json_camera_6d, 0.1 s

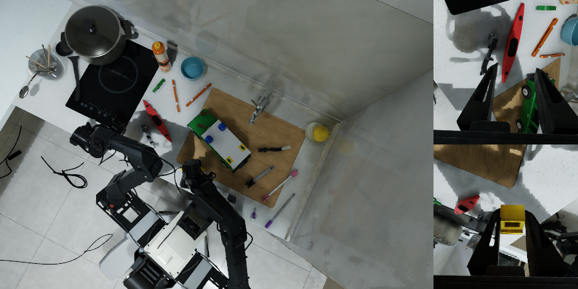R -139 106 1372, -34 -29 89, -31 93 19, 24. L -387 -59 1268, 16 -42 89, 57 -70 -43, 38. Camera 1458, 1 -16 -99
{"right": {"position": [-0.139, 0.106, 1.372], "rotation": [0.889, 0.213, 0.405, -0.309, 0.933, 0.187], "gripper": 0.024}, "left": {"position": [-0.387, -0.059, 1.268], "rotation": [-0.805, -0.580, -0.124, 0.571, -0.700, -0.429], "gripper": 0.038}}

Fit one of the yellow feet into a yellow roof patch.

{"right": {"position": [-0.125, 0.093, 1.358], "rotation": [0.926, 0.078, 0.370, -0.198, 0.934, 0.299], "gripper": 0.000}, "left": {"position": [-0.387, -0.059, 1.268], "rotation": [-0.806, -0.579, -0.125, 0.570, -0.701, -0.430], "gripper": 0.038}}
